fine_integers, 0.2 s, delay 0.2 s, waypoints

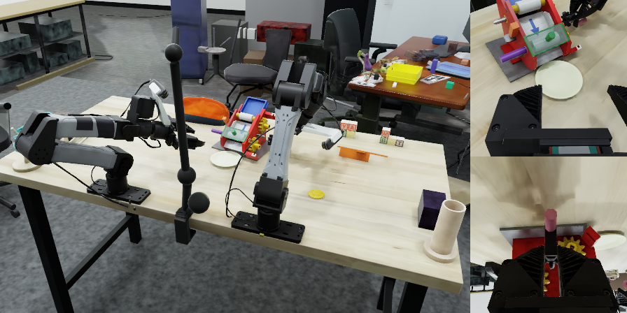R 405 -170 66, 6 53 -85, -98 18 5, 16. L 227 78 131, 68 -66 -32, -70 -72 2, 93. Camera -879 -484 740, 81 31 -49, 36 -93 0
40485,-16971,6564,-17081,20786,5422,1562,22741,7788,13071,20806,-8305,14823,9260

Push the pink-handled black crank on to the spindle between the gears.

40400,-15512,6981,-16891,20518,5923,0,22812,7747,13109,20877,-8300,14817,9340
